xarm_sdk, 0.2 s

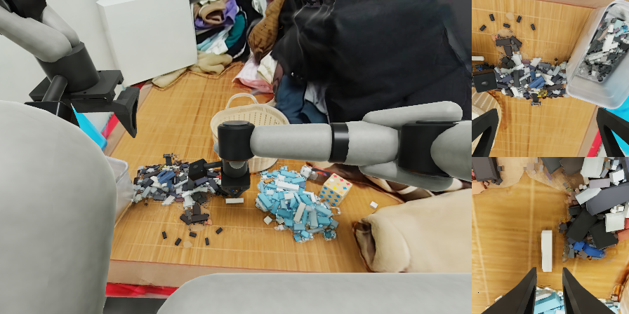R 428 65 47, 0 1 -100, 100 5 0, 23. L 365 279 303, 3 1 -100, -5 100 0, 89. Base. Camera 64 60 550, 70 1 -72, 0 -100 -1
right.set_servo_cartesian([428.5, 65.3, 46.6, 179.8, -0.4, 92.6])
right.set_gripper_position(214)
left.set_servo_cartesian([364.8, 279.4, 303.1, 179.8, 1.5, -177.0])
left.set_gripper_position(840)
base.move(0.0, 0.0, 0.0)

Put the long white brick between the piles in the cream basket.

right.set_servo_cartesian([424.5, 67.0, 28.9, 180.3, -0.6, 92.6])
right.set_gripper_position(208)
left.set_servo_cartesian([364.8, 279.4, 303.2, 179.7, 1.6, -177.0])
